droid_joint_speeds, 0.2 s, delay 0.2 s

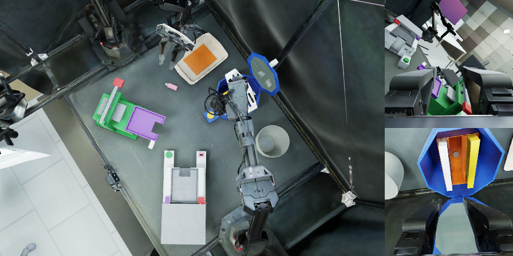R joints -25 27 -29 -17 85 -107, 276 -29 197, 30 -3 -95, 11 99 1, 36. L joints 64 0 40 -74 105 88, 89 201 255, -75 -66 -1, -48 53 70, 36. Camera -63 -163 1283, 10 12 -99, 83 -56 1

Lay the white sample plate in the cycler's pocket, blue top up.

[0.00, 0.03, 0.14, -0.01, -0.14, 0.05, 0.47, 0.00, 0.00, 0.00, 0.00, 0.00, 0.00, 0.44]
